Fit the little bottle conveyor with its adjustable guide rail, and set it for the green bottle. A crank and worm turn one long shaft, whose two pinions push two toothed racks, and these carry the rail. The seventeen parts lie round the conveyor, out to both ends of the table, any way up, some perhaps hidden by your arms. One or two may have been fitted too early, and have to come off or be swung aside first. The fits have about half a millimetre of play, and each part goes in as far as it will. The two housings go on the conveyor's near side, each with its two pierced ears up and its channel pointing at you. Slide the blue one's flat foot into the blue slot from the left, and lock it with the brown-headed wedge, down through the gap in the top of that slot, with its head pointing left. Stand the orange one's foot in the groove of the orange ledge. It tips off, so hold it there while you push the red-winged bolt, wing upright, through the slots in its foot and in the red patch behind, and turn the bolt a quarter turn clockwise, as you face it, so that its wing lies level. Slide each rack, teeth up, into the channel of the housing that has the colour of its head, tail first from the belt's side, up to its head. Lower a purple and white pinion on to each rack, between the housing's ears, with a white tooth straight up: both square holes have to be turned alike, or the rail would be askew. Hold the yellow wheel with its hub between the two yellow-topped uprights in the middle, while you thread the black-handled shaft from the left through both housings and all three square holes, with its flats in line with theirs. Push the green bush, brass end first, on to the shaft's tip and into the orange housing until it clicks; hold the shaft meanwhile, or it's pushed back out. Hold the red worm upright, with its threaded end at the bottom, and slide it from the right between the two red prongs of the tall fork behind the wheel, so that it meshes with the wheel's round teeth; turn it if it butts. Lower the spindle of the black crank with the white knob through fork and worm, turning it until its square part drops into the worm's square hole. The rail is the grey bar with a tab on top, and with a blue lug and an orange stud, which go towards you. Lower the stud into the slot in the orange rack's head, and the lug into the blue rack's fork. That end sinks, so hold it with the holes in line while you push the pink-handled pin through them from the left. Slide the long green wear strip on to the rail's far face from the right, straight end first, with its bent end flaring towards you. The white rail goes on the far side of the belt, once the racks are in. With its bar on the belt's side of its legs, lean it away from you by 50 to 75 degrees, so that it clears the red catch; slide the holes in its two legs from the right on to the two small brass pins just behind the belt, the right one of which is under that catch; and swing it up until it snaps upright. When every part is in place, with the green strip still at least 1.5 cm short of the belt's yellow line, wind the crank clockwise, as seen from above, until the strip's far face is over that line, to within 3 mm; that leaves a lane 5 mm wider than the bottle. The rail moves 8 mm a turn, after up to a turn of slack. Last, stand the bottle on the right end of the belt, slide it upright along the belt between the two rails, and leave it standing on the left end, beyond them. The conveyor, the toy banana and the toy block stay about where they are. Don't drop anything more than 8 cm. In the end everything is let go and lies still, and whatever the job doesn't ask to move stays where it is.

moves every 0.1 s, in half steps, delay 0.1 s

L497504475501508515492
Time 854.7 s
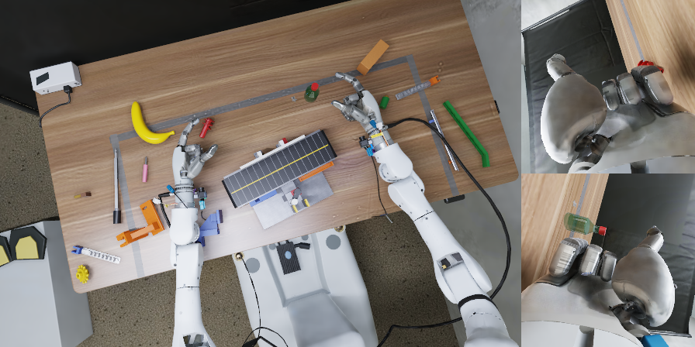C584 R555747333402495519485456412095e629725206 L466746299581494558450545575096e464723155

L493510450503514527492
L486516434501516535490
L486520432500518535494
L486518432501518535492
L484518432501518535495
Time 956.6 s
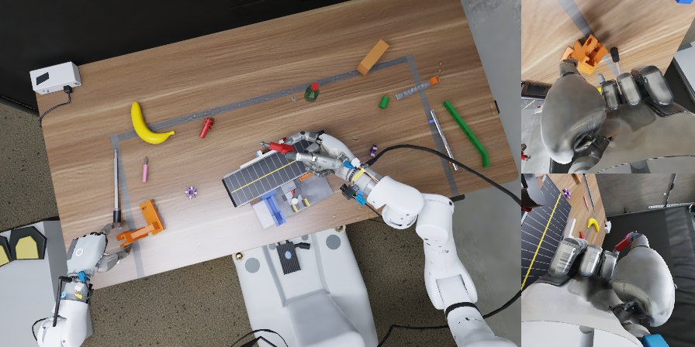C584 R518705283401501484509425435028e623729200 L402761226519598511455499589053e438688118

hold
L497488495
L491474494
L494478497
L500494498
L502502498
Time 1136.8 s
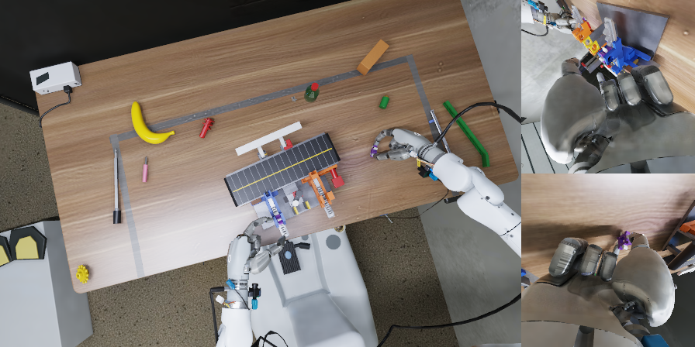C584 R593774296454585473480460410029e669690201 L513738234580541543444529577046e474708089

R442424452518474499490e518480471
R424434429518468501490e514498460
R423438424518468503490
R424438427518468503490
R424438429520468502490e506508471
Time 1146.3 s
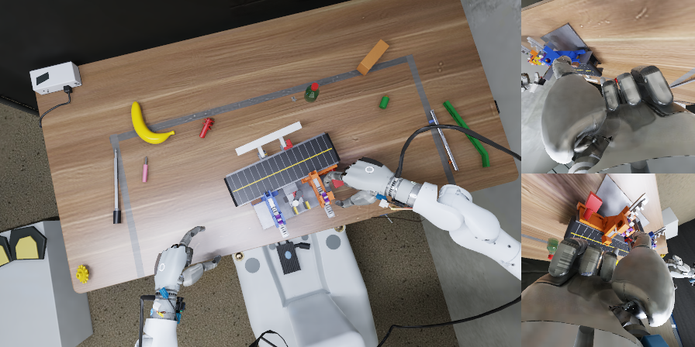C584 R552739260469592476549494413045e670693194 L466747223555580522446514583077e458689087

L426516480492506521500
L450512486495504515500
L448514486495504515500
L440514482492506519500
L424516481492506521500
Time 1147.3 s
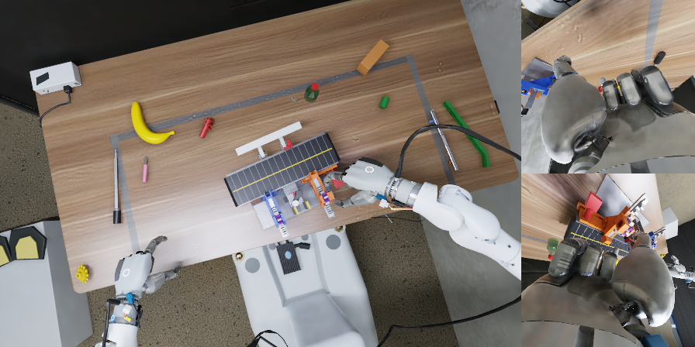C584 R552739260469592476549494413045e670693194 L436754214529595509451507587077e452684091

L447506492495504515500
L439510486494506519500
L424512483494506521500
L447506490495504513500
L445506491495504515500
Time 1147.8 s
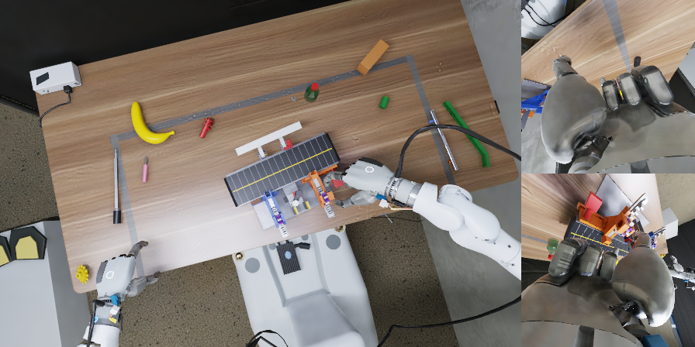C584 R552739260469592476549494413045e670693194 L422757210515599502454505589077e448682094

L437508488494506519500
L425510486494506521500
L445506491497504516500
L446504494497504516500
L437508488497506518500
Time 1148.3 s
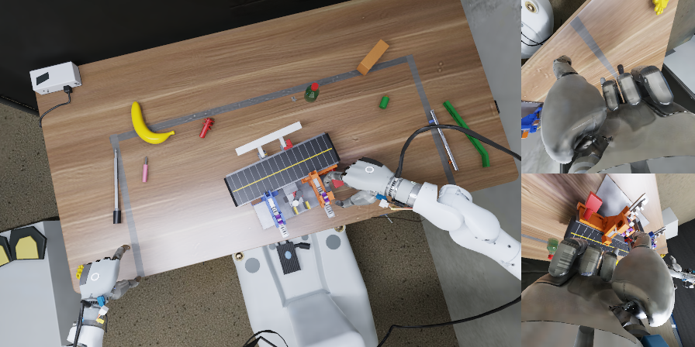C584 R552739260469592476549494413045e670693194 L408760207500600497458503591077e445680097

L425508486494506521500
L445506491495504515500
L449506492495504513500
L439510488495506517500
L428512484494506521500
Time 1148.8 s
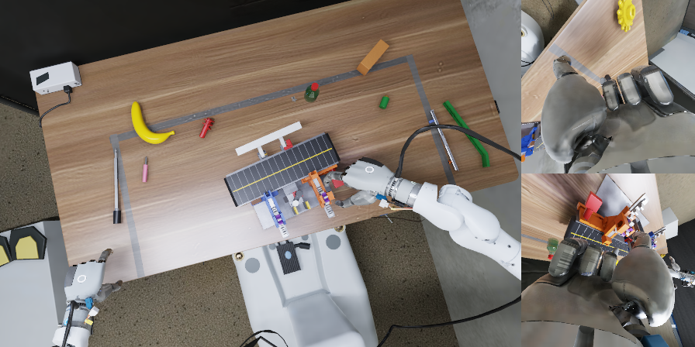C584 R552739260469592476549494413045e670693194 L393762203484598493462501592077e442679102

L449506492497504516500
L449506492495504515500
L443510489495506517500
L441508489495506517500
L451506491495504513500
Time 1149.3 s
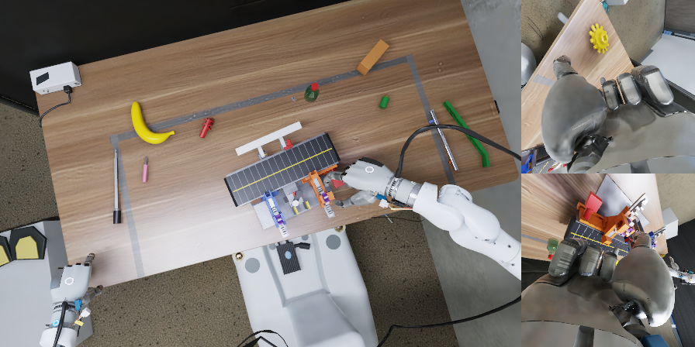C584 R552739260469592476549494413045e670693194 L379765199469594489466500594077e439677106

L468502496499502508500
L478508498499502504500
L482514499499502504500
L480514496e500520512
L482508501e500522510
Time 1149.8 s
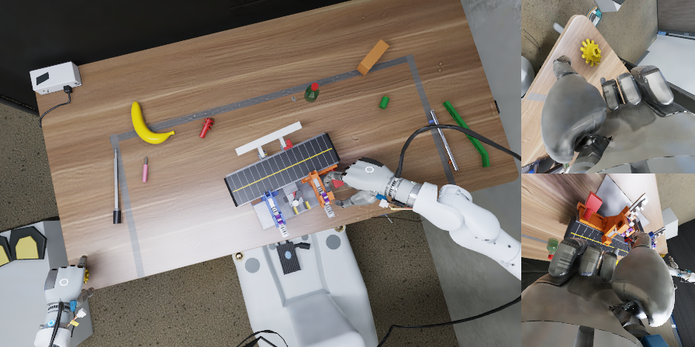C584 R552739260469592476549494413045e670693194 L372769197463592487469500595077e438677110

L484504507504498503500
L484502507
L488508500500500502500
L486510497
L489504502e501516506
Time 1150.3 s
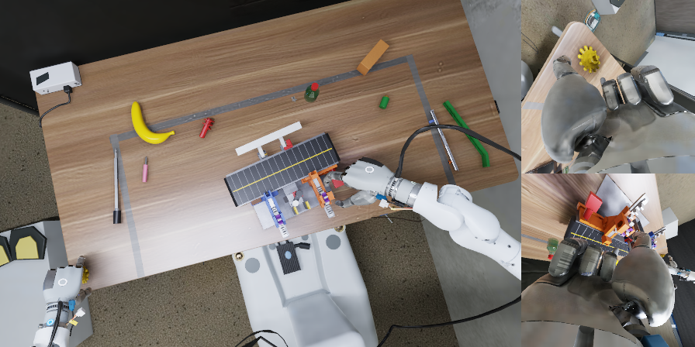C584 R552739260469592476549494413045e670693194 L369771197461591487469500595077e438680112

L493498503e504516503
L497496507
L497498504
hold
hold
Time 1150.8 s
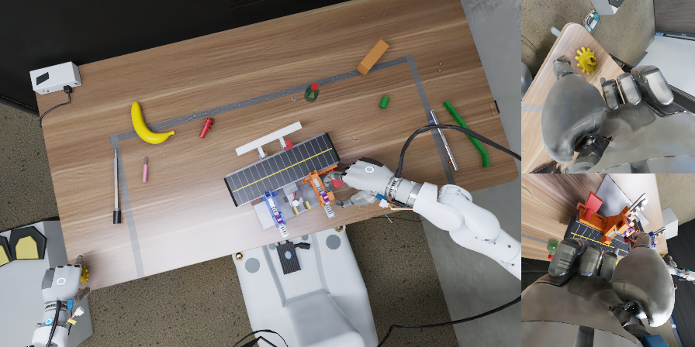C584 R552739260469592476549494413045e670693194 L368771197461591487469500595077e438681113

hold
L496512499500500502500
L492520499
L490520500499498504500
L487510506
L493506507
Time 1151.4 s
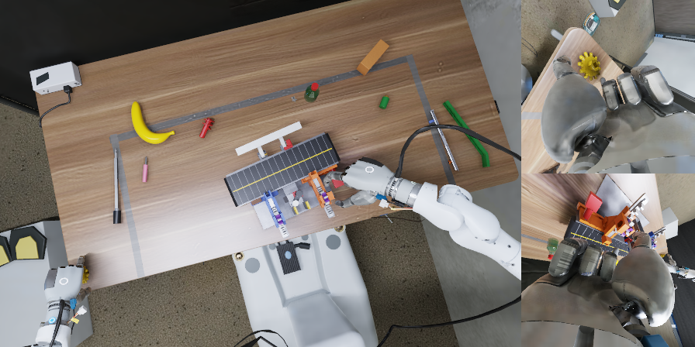C584 R552739260469592476549494413045e670693194 L367776197459590487468500595077e438683114

L493508503e503518505
L489506502e503518507
L493510505
L493508505
L493502503502500502495
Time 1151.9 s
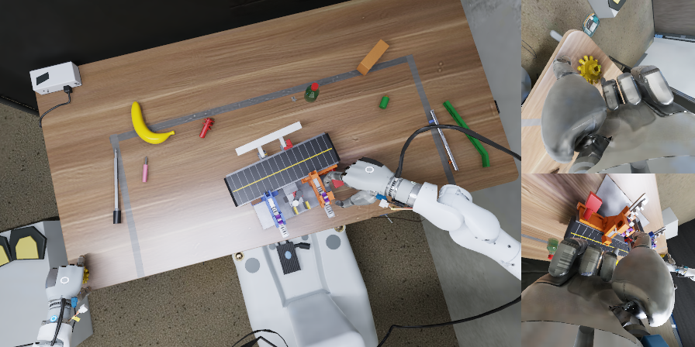C584 R552739260469592476549494413045e670693194 L365779196459590486468500595077e438685116

L495498503502500502495
L498498502500500500493
L500498502500500500493
L500498502500500500493
L500498502500500500493
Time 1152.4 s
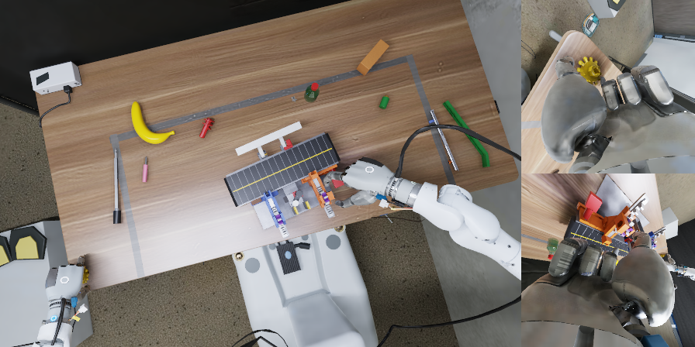C584 R552739260469592476549494413045e670693194 L365779196459590487468500595067e438686116

L500498502500500500493
L500498502500500500493
L500498502500500500493
L500498502500500500493
L500498502500500502493
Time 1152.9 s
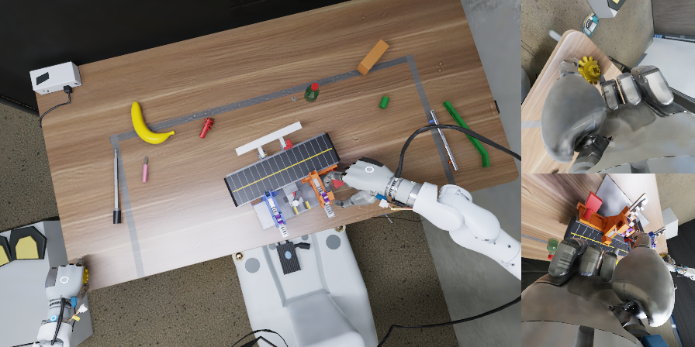C584 R552739260469592476549494413045e670693194 L365779196459590487468500595052e438686116

L500498500500500500493
L500498500500500500495
L498500498500500500495
L498500500500500500507
hold
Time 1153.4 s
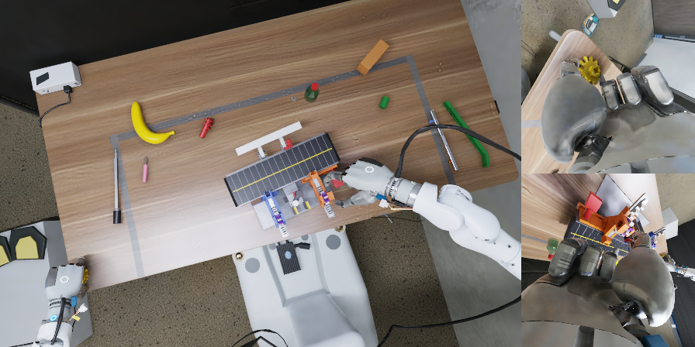C584 R552739260469592476549494413045e670693194 L365779196459590486468500595051e438685116

hold
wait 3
R487458506516498503507 L504470503500500500490
R473416511532496504507 L507442503
R471406513536496505510 L532446514500498492490
R475422512530496504507 L558474515497498485490
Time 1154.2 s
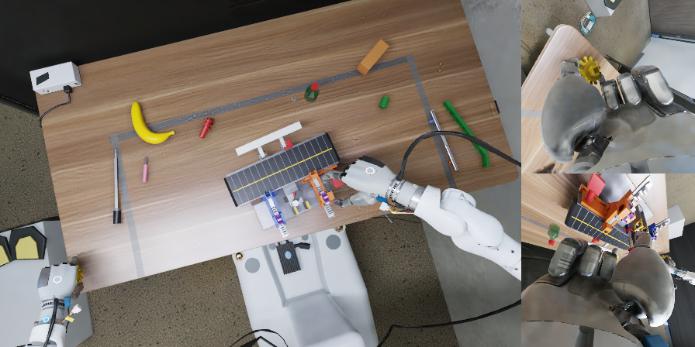C584 R549729261467594488550506414052e670692195 L365770199459591487467499594051e438683114

R480430510526496503500 L567478523499498484490
R486452510516498501500e495508505 L542484516500498490490
R486454510518498501508e493510505 L544488516500498490490
R482448511522498504508 L553484522499496485490
R478438510526496505500 L563474534501496482490
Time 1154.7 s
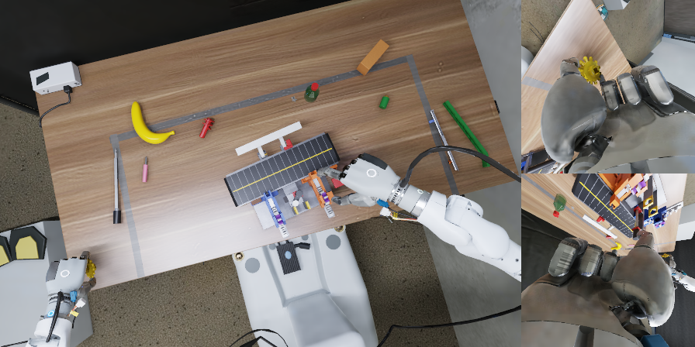C584 R544714263466594506553524419063e670692196 L380764205473595485464504593051e439683111

R486458510518498503500 L539482522500498490490
R486462510518498501507 L538480524500498490490
R484458511522498502507 L550476528501496486490
R478452510526496503500e493506513 L560470536503496484490e504512499
R485468505516498503500e492512509 L540480524502498490490
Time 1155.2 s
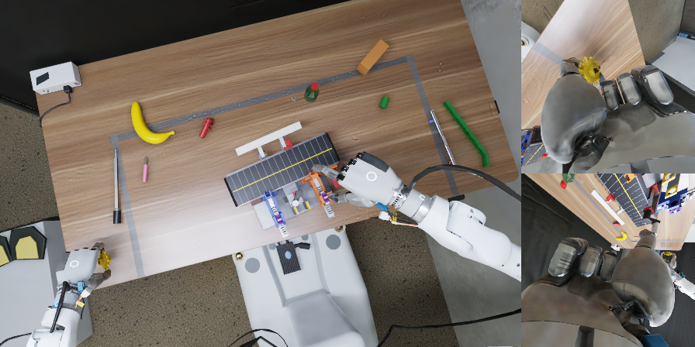C584 R541705266464591521554538425069e669691199 L391760210484597484463509592051e439683111

R483472505516498503500 L540480526502498490490
R482472509522498502500 L549476530501496486490
R478468508524496503500 L562472536501496484490
R485480505516498503500 L540482524500498490490
R485484505516498503500e491514504 L542482524500498490490
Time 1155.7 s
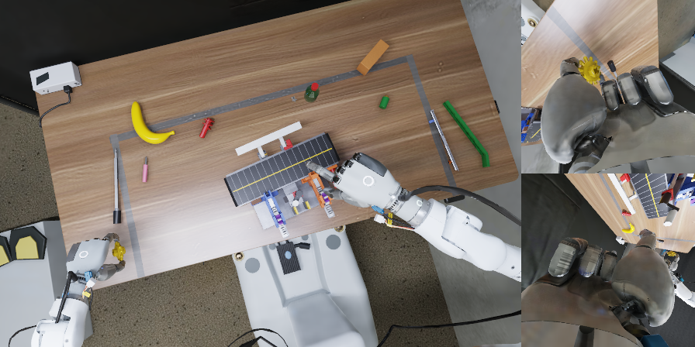C584 R536698267462586535554551433069e668692201 L403754217496599485461513591051e439685111

R482486509522496502500e491516504 L552478528499496485490
R478484508524496503500 L564472537501498484490
R486492508514498503500 L540480524501500492490
R486496508516498503500 L540480524500498490490
R484498511522498502500 L552476528499496485490
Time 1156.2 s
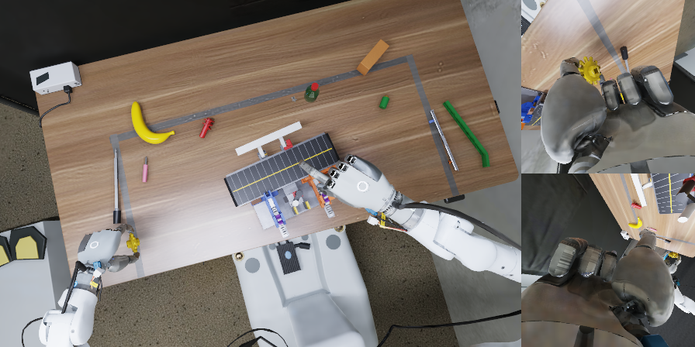C584 R532694269459577549555564446069e666694202 L415749224509598484460518590051e439685113

R480502510522496502500 L562470536501498484490
R485504505514498503500 L542480524502498490490
R486502510516498503500e489520502 L542480524500498492490
R482500511520498502500 L554476529501496486490
R479502512522498502500 L565470535501498484490e497510516
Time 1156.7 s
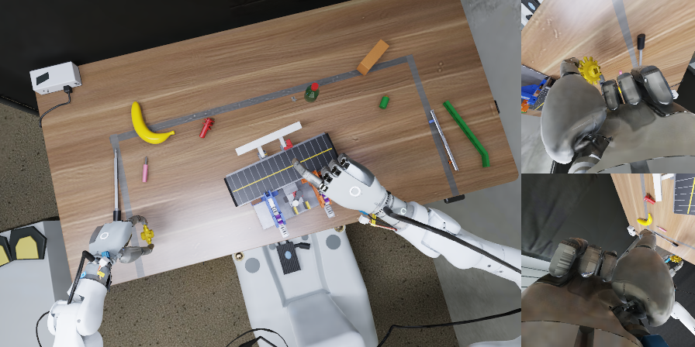C584 R528695271457568560555572458069e665696203 L426744230520597485459522589051e438685114

R484502507516498503500 L540480524500498490490
R483512515508498501500 L541476528502498490490
R479518526508498501500 L551472532503496486490
R476520532510498502500 L565470535501498484490
R483512523 L540478524500498490490
